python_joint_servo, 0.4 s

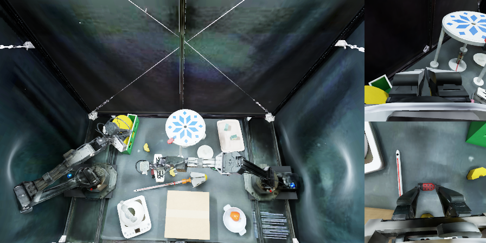R joints -7 43 -23 11 41 -20, 48 157 35, -6 48 -87, 99 12 0, 40. L joints 42 -52 53 7 25 -8, 204 262 270, 62 -64 -46, -71 -70 1, 0. Camera -204 -2 1250, 43 0 -90, 1 -100 1
right.servo_j([-0.127, 0.746, -0.398, 0.184, 0.717, -0.341])
right.gripper.move(0.040)
left.servo_j([0.737, -0.903, 0.916, 0.116, 0.432, -0.139])
left.gripper.move(0.000)

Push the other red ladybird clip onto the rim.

right.servo_j([-0.117, 0.647, -0.405, 0.153, 0.803, -0.300])
right.gripper.move(0.000)
